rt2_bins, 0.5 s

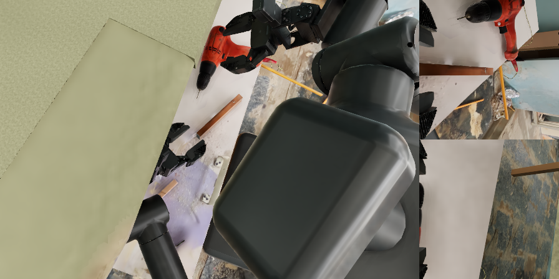R 268 -348 192, 79 18 -59, 24 -97 3, 82. L 266 -116 80, -38 -80 -47, -90 43 0, 55. Camera 168 29 845, 6 -19 -98, -95 -32 0

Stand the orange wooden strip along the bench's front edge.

0 128 128 128 128 128 128 0 126 123 127 130 128 119 85
